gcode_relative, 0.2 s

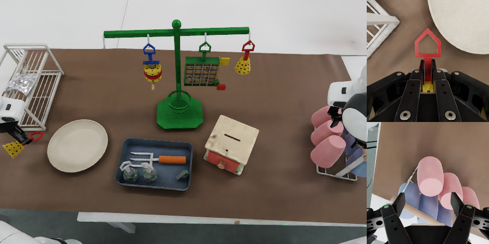R 349 -475 208, -3 -20 -98, 91 41 -11, 79. L 367 577 87, 0 0 -100, -65 -76 0, 12. Camera -14 -2 856, 52 2 -85, 3 -100 0

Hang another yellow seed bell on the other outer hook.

T1 G91 G1 X0.2 Y0.0 Z-0.7 A0.0 B0.0 C-0.2 S78.4
T2 G91 G1 X0.0 Y0.0 Z0.0 A0.0 B0.0 C0.0 S0.2
